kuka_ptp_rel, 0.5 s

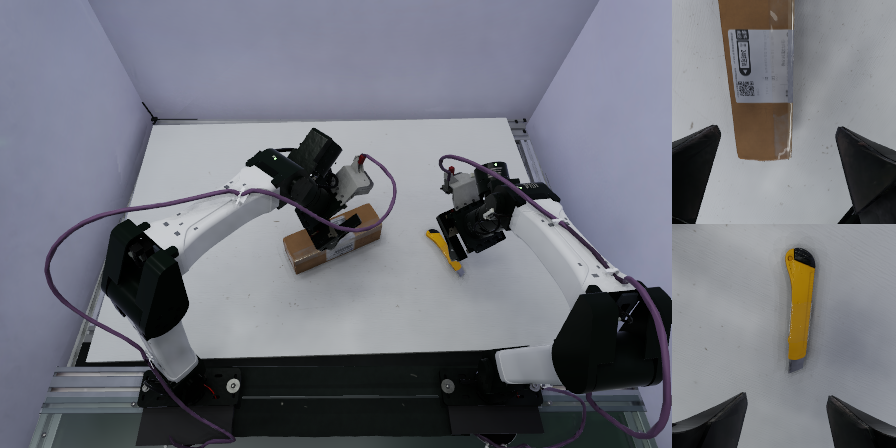R joints 5 81 60 -52 -7 -20, 268 -271 108, 30 15 -94, 45 -89 0, 61. L joints -40 103 90 -52 12 23, 303 34 150, 22 -43 -88, -90 -44 -1, 95. Camera -112 12 854, 51 0 -86, 0 -100 0

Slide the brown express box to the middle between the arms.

R: GRIP(61.7)
L: PTP_REL {A1 -0.04, A2 -0.09, A3 -0.20, A4 0.10, A5 -0.02, A6 -0.04}
L: GRIP(95.2)
